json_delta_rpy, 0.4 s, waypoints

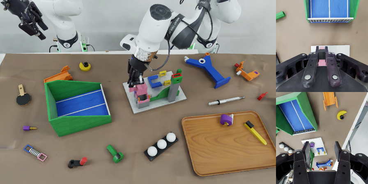R 350 -381 337, -1 37 -93, -100 -7 -2, 54. L 475 -45 174, 6 -27 -96, -96 -28 2, 15. Camera 1030 -45 896, -58 3 -82, 2 100 2

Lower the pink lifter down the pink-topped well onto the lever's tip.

{"right": {"position": {"x": 0.0, "y": -13.1, "z": 3.1}, "rotation": {"roll": -2.4, "pitch": 1.0, "yaw": 0.3}, "grip": 0.60}, "left": {"position": {"x": 8.1, "y": 6.3, "z": -3.3}, "rotation": {"roll": 1.6, "pitch": -0.6, "yaw": 0.8}, "grip": 0.00}}
